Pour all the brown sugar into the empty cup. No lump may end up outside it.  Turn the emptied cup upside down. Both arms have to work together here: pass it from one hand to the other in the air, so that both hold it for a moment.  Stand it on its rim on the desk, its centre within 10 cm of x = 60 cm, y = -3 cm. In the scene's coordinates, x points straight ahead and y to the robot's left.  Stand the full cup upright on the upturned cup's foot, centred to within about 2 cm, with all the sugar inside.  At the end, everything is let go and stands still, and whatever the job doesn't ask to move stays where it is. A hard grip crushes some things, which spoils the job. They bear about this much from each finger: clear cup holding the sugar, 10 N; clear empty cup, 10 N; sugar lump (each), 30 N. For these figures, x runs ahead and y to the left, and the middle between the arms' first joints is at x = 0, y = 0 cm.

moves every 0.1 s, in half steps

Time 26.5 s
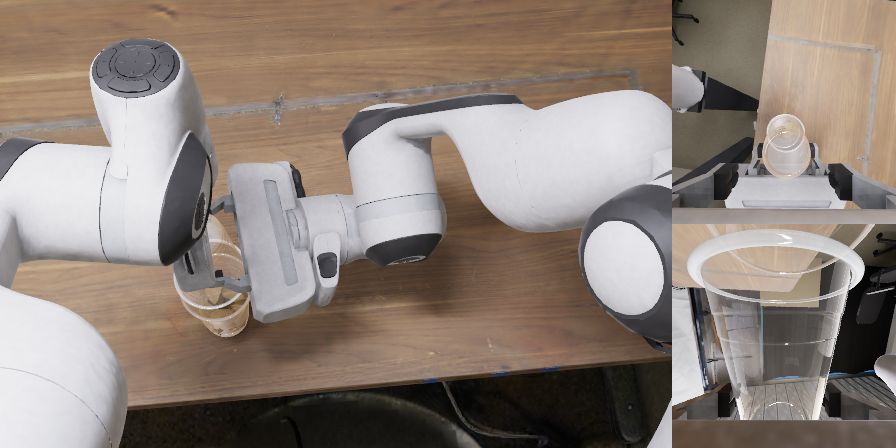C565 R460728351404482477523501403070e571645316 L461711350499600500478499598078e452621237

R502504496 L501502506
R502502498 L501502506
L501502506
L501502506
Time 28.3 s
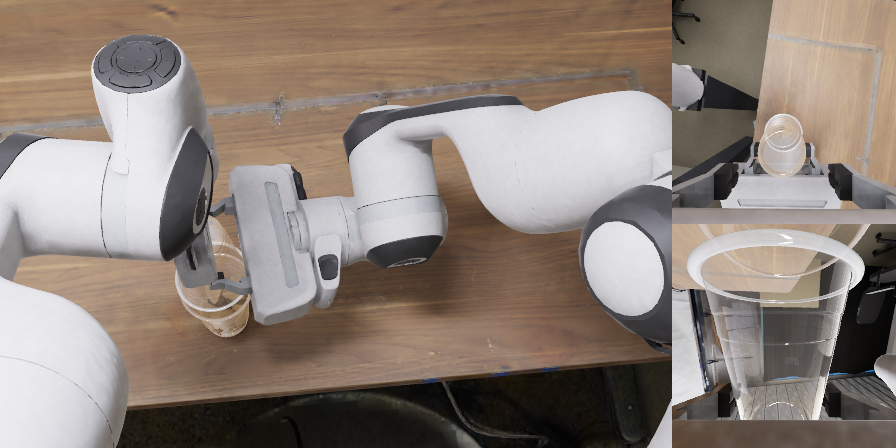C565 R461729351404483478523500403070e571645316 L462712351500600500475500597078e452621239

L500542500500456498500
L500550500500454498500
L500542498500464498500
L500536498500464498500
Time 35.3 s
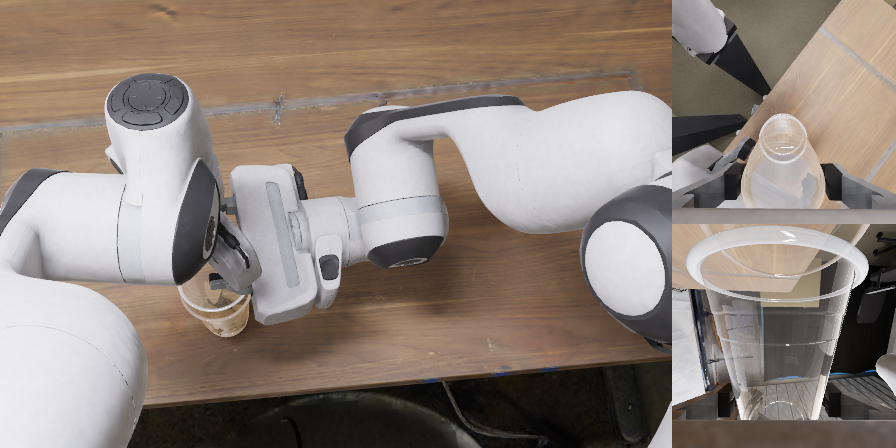C565 R461729351404482478522500403071e571645316 L462724350500600500432500573063e453621244

R498500500500500500507
R498500500500500500506
L500494502
R500504496 L500490502
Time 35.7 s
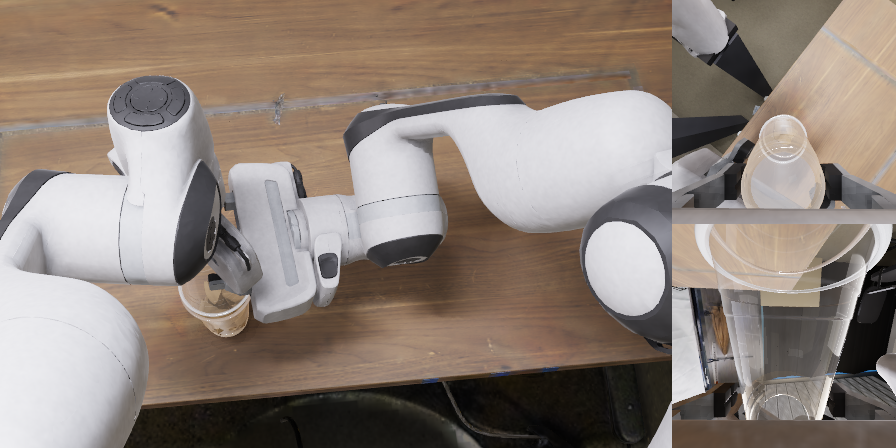C565 R461728351404482478522500403077e571645316 L462726350500600498432501573063e453621245

R500504496 L500488502
R500504496 L500488502
R500504496 L500488502
R502504498 L496490500
R504504500 L492492499
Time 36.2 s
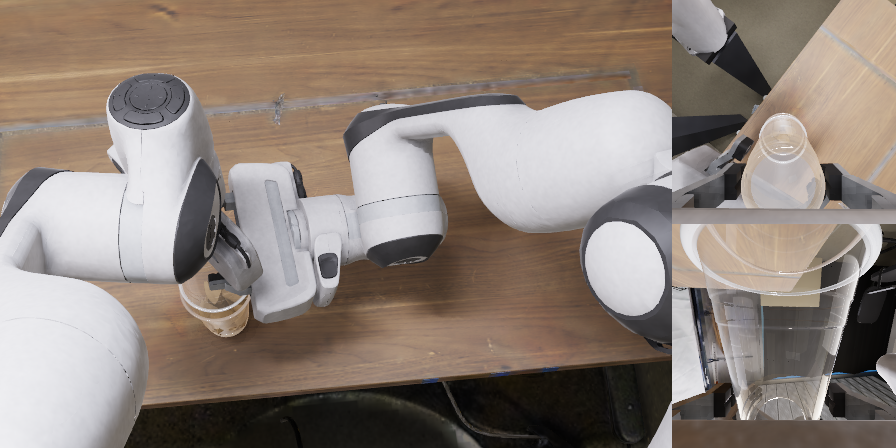C565 R461728351404482478522500403077e571645316 L462725351500600499432501573063e453621245

R506504503 L484494498502496500500
R510504505498502500500 L478496498
R513504511 L468498499500492500500
R516504516498504500500 L460500498500490500500
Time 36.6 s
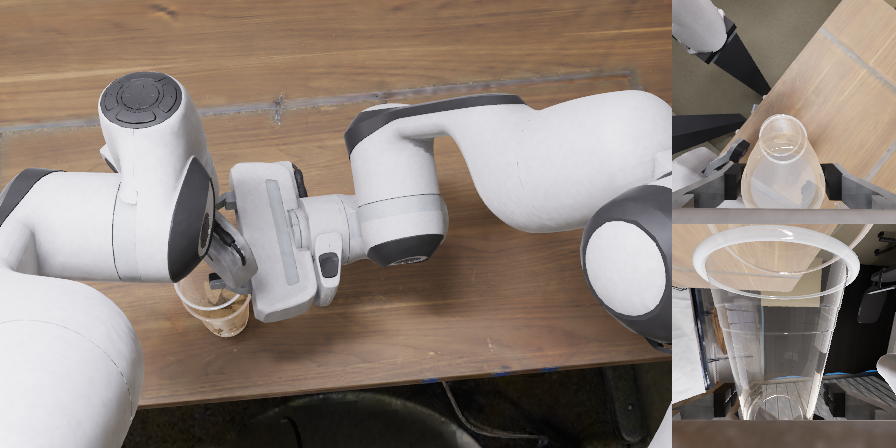C565 R461728352404482478522500402077e572645316 L460725351500600500430500572063e453621244

R542504521503512494500 L464500498500492500500
R566504523505520488500 L468500497500492500500
R573506512510526485500 L481500504500502500500
R571506493512530481500 L489498509500510500500
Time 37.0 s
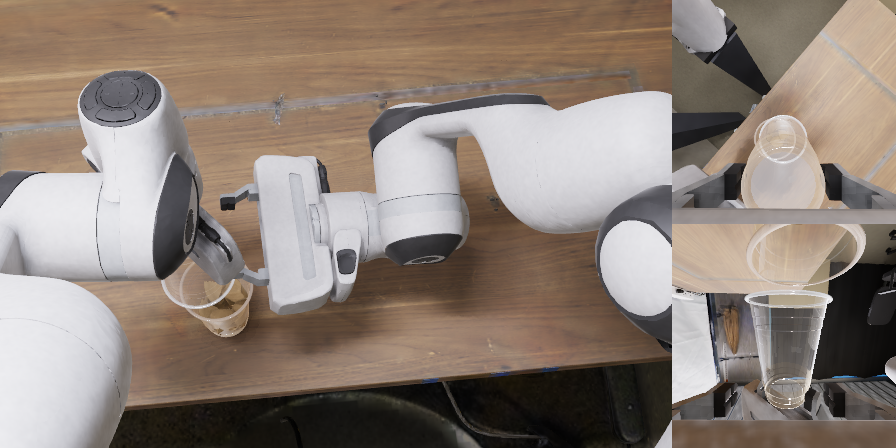C565 R468729356402484487513501401077e574643314 L456724352501600500429500570063e453621244

R565504477514532479500 L497496526500528500500
R560502466514532477500 L500494542500540500500
R556502462517532476500 L502494557500550502500
R556502464515530475500 L505498565498554502500
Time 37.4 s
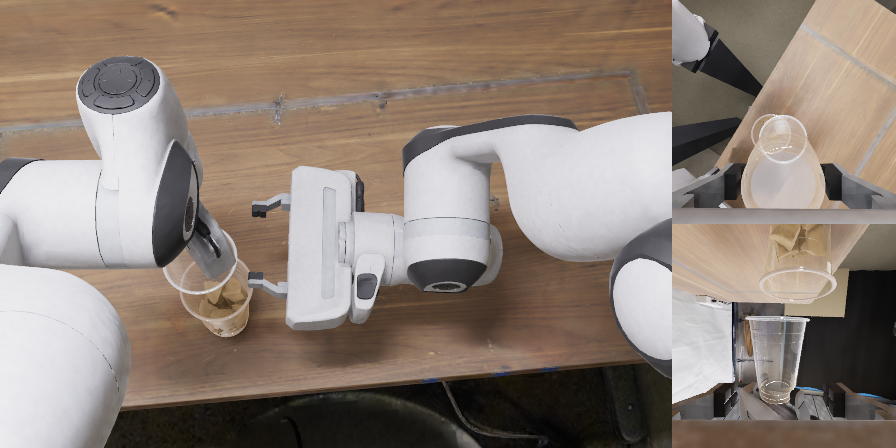C565 R475730353400491502497505400077e573636305 L457721356501600503443498582063e453621246

R543500472561524478500 L505504569496556502500
R530498481599516480500 L507508571494556503500
R517498492592510484500 L502512553494542503500
R510498497606506485500 L502510553491542505500
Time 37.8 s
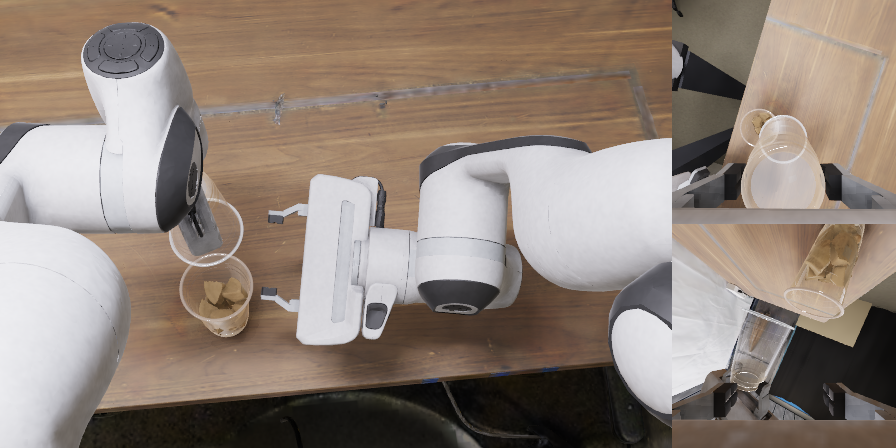C565 R479730350400497508491544410077e571631297 L458720364502600504464498593063e451621253

R506498501618506486500 L502506553493546505500
R504498500598504488500 L502506542493536505500
R504498500608504487500 L509510547493538505500
R502498498618504486500 L517518552493542505500
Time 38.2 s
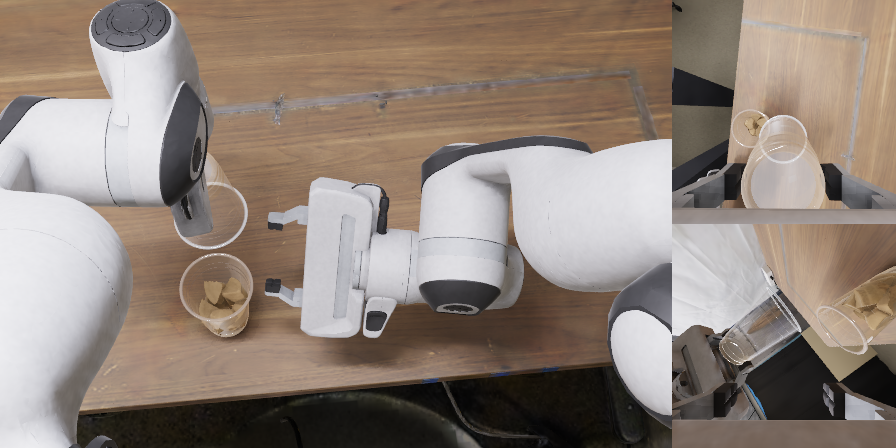C565 R479731350400498509493584447077e571631297 L460720370503600503482497598063e451622259

R502496498598504488500 L513520544493534505500
R500494498604504489500 L529532549493536505500
R500492498614504488500 L540544555493538505500
R502492498600502488500 L539542548495532506500
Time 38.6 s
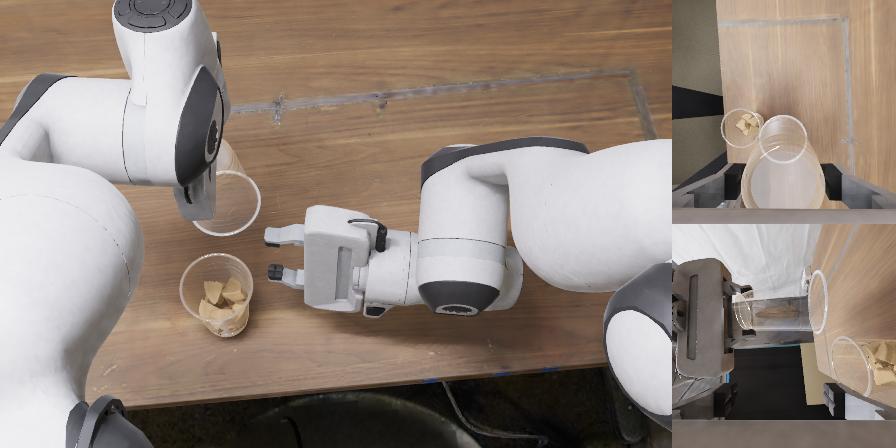C565 R479731350400498509497600492077e570631297 L463721375503600502497498600063e450623264

R502492498606502489500 L548548555495534506500
R502490498614502488500 L554552560497536506500
R502490498602502489500 L546548555497534506500
R502490498608504487500 L550552560498536504500
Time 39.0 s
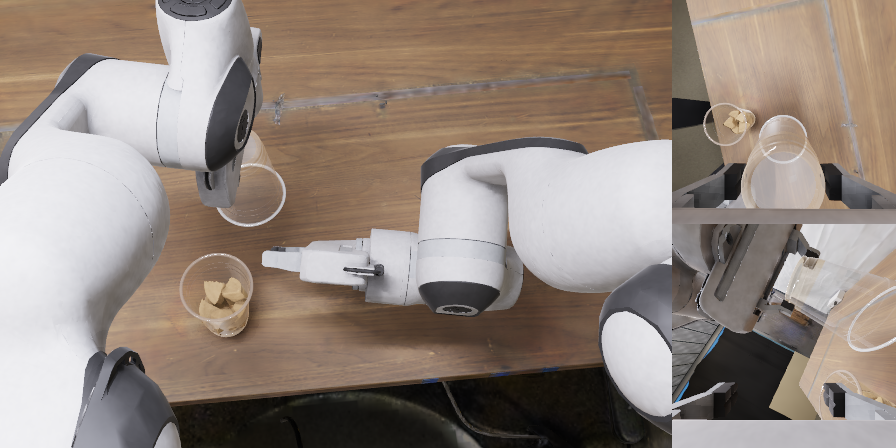C565 R479732350400498509503586550077e570631297 L472727382503600501514499599063e451626274

R502490498616504488500 L554554564498538504500
R502490498602502489500 L544548559500532504500
R502506496573502490500 L550552562499534506500
R502524496547502489500 L556554564499538506500
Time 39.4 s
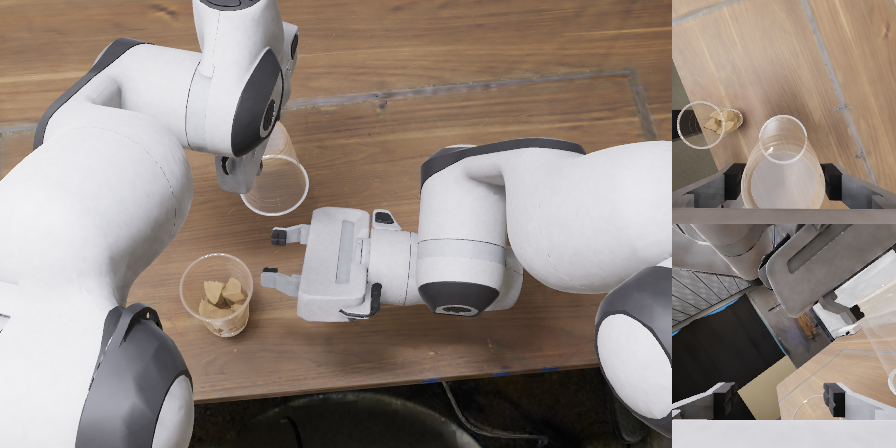C565 R479732350400498510507554584077e569631297 L479732388503600501529499596063e452630283

R500528496531500489500 L548548557499534506500
R499554494532500485500 L552554556500538504500
R497578494536500482500 L555562552500542504500
R496572496530500485500 L542552543500534504500
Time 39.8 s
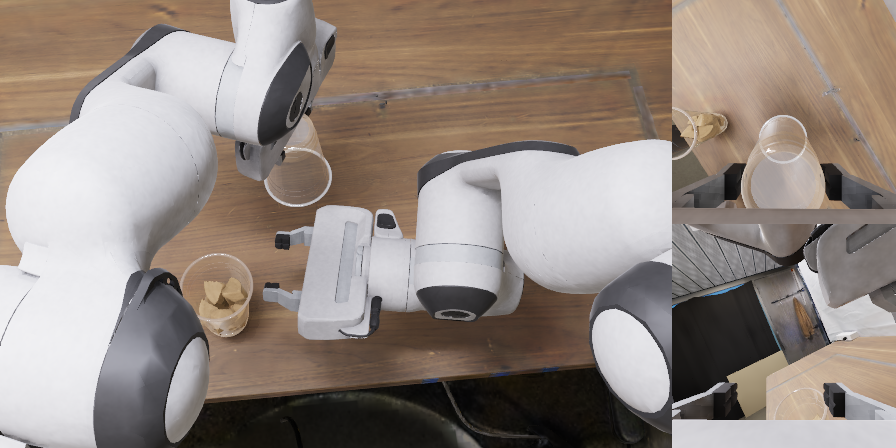C565 R480738349401504510511538592077e568632299 L488737394503600500546498589063e453635291

R494586497530500485500 L546560537499538506500
R494590501534500485500 L549562533501542506500
R491578507530500487500 L541554528501538506500
R489574509528500487500 L539552526502536504500
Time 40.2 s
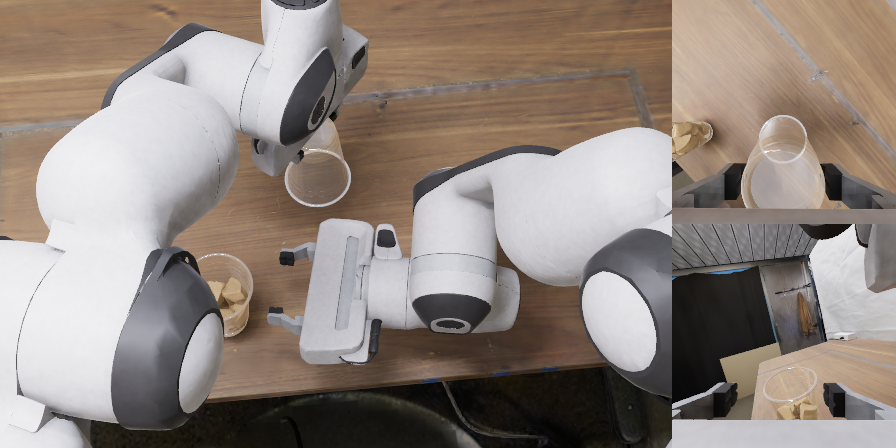C565 R481749347401510510512523596077e568636305 L494743397503600500561498580063e455640297

R489568511526500487500 L534550524502534504500
R489564511525500489500 L530546523502532504500
R489556511521502488500 L528542523502528504500
R489544511517502492500 L520536520501520506500
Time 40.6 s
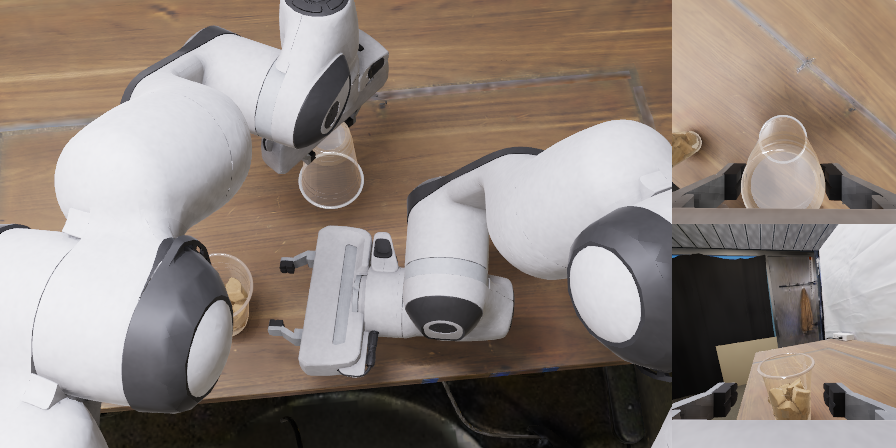C565 R480756346402513511513512598077e568640311 L499748399503600500571498571063e456643300

R491540511513502491500 L516532518501516506500
R491534511513500493500 L512528515501514506500
R493534513513502493500 L510526515502514504500
R493532513513502493500 L509524513502512504500
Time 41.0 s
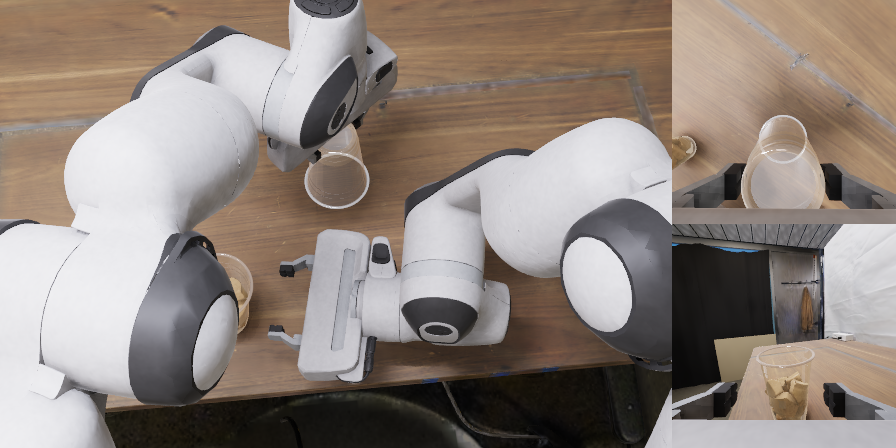C565 R480760346402515512513506599077e567642313 L501749399503600500574498567063e457645302

R491534511511502493500 L509526513502512504500
R491534509511500493500 L509526513501512506500
R491530511509500495500 L507524513501510506500
R493524511507502495500 L507522513501508506500
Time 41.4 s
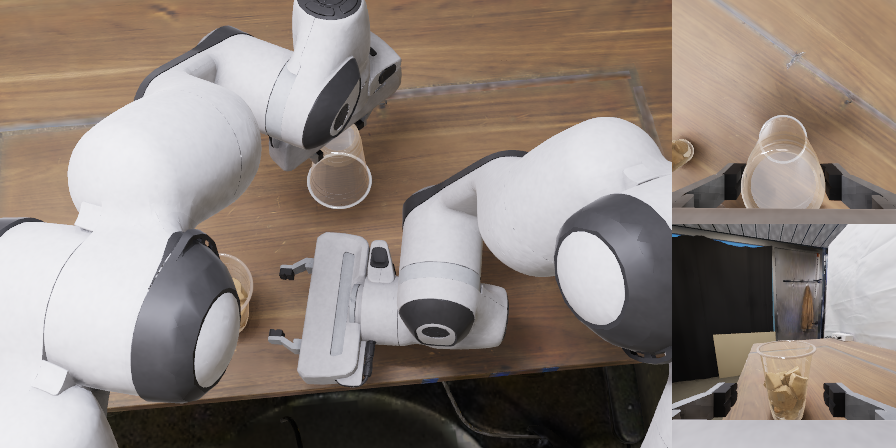C565 R480762346402516512513503599077e567644314 L502750400503600500576498565063e457645303

R493518513504502496500 L505520511500508504500
R493516511 L501520510500506504500
R493514511 L501520510500506504500
R493514511 L499520508500506504500
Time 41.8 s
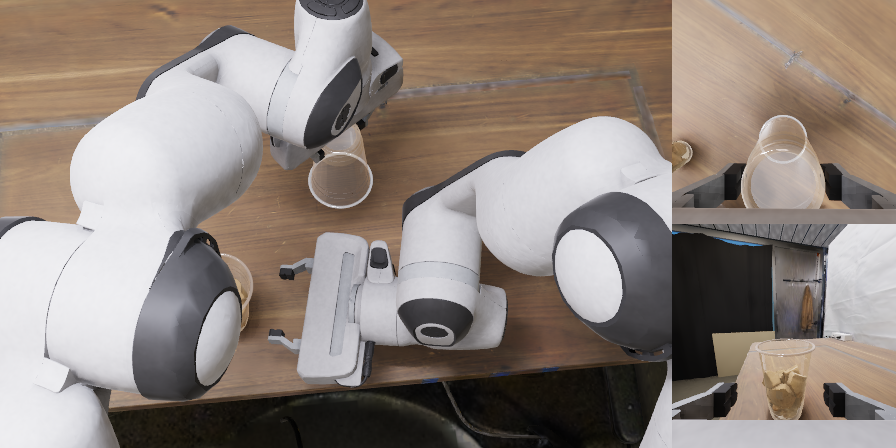C565 R480763347402517513514501599077e567644315 L502751400503600500577498564063e457646303

R493512509 L501518508500504504500
R495508506 L501512506
R498504504 L502506504
hold
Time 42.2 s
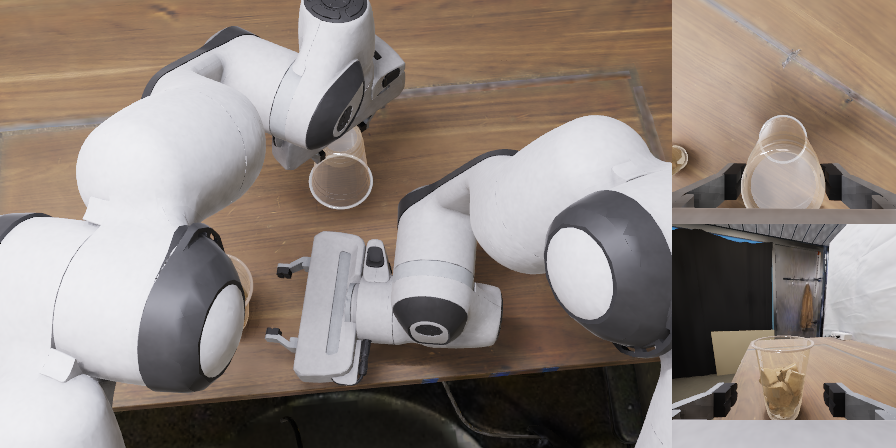C565 R479764347402518513514501599077e566645316 L502753401502600500578499563063e457648305

L496496500
L496494498
L494496495
L496496496
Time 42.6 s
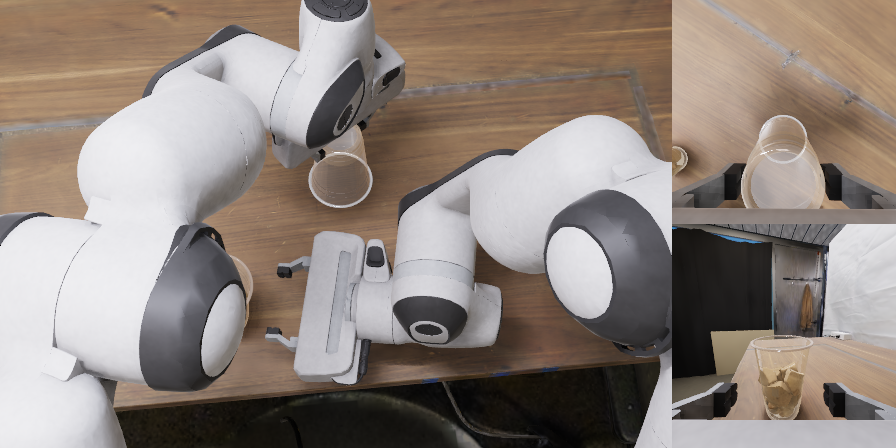C565 R479765348402518514514500599077e566646316 L502753402501600500578499563063e458648305

L496496496
L498496496
L498494496
L498494496
L498494496
L498496496
L498498496
L500500496
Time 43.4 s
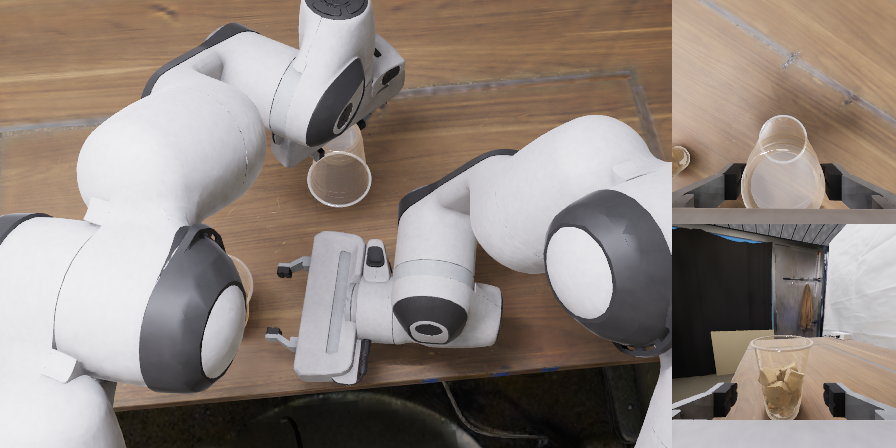C565 R479765348402518514514500599077e566646316 L502752402501600500578499563063e458648305

L500502496
L500502496
L500502496
hold
hold
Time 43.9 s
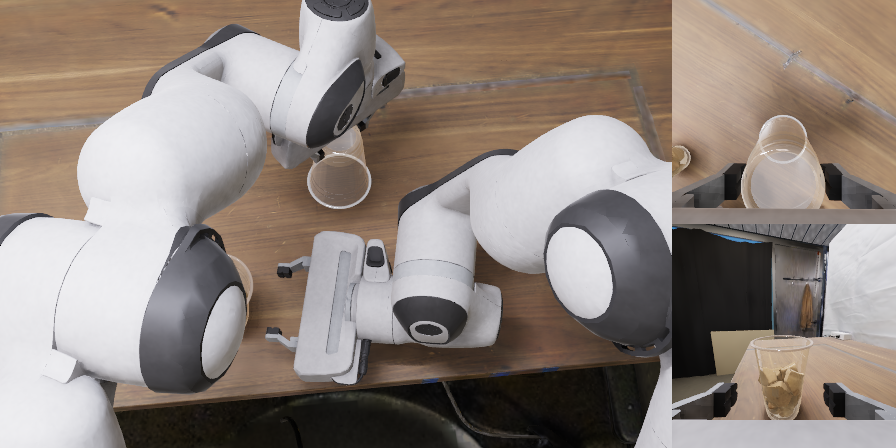C565 R479765348402518514514500599077e566646316 L502753401501600500578500563063e458648305

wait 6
R482522502 L500508500
R461544506 L500514500
R455550507 L500514502
R438566512 L502522504
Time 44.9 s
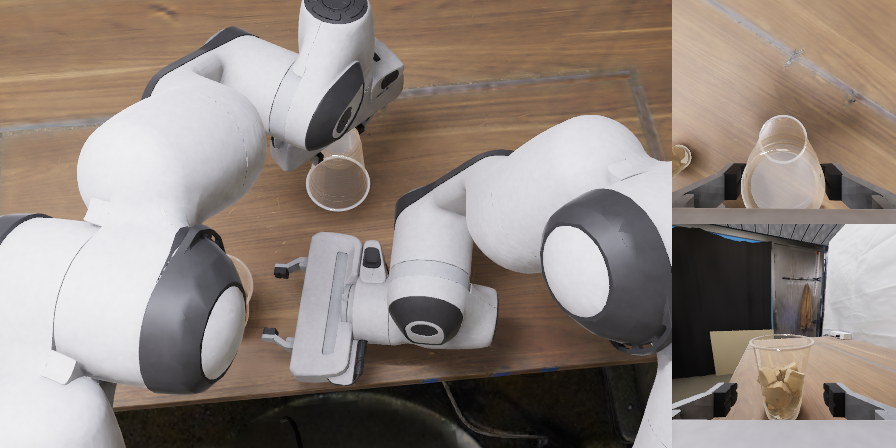C565 R477766348403518514514501599077e565647317 L502753401501600499578500563063e458647305

R432572517 L504528504
R434572519 L503532506
R438570518 L505534507
R446564516 L505532509
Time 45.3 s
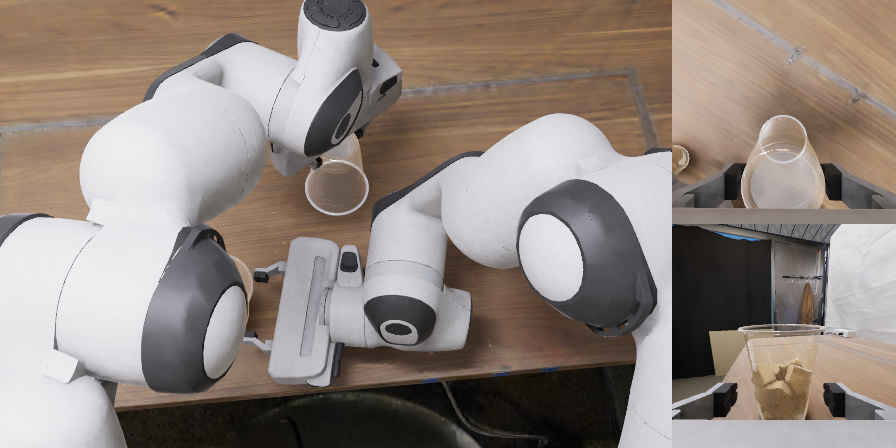C565 R470772349402517514514501599077e562654322 L501756400501600499578500563063e458648305

R454556515 L507530511
R466546515 L507526513
R468540513 L507524513
R471538511 L505524513
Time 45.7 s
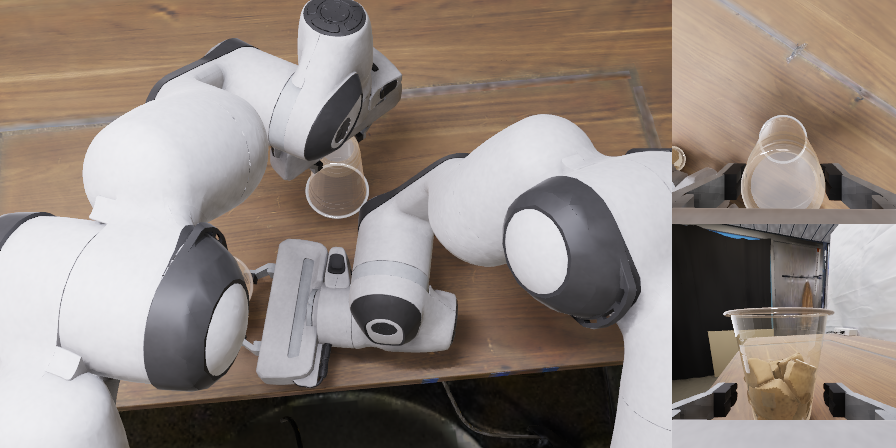C565 R466775349402517514514502599077e560658325 L501757400501600499578500563063e458648305

R471536509 L505524513
R469534507 L505526513
R469532505 L507526513
R473532505 L507524513
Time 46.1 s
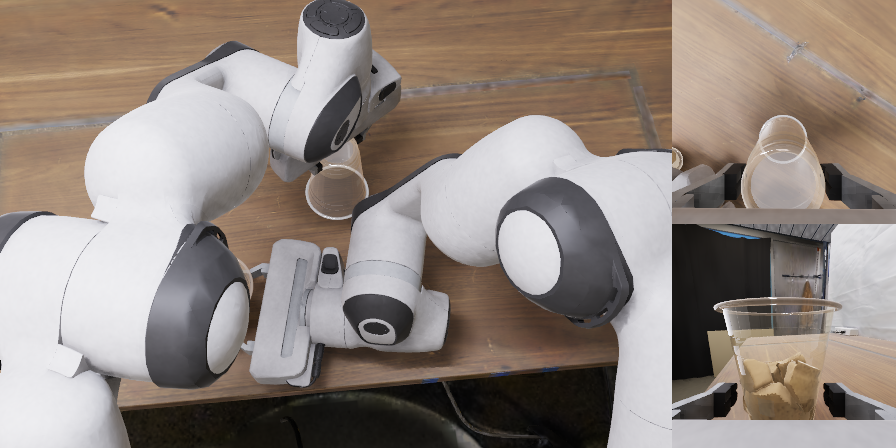C565 R464775350402517514514502599077e559659326 L501759400501600499578500563063e458649306

R475530505 L507522513
R477530506 L507520513
R479530506 L505518513
R481530506 L505516513
